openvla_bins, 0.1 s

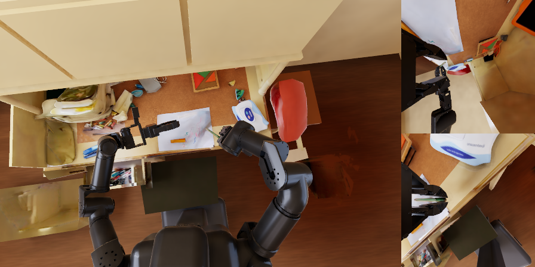R 107 28 1150, -15 7 99, -56 81 -14, 12. L -115 -49 1064, 92 -29 28, 33 13 -94, 49. Camera 1187, 0 -18 -98

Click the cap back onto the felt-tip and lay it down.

132 129 129 125 131 127 0 128 128 128 128 128 128 136
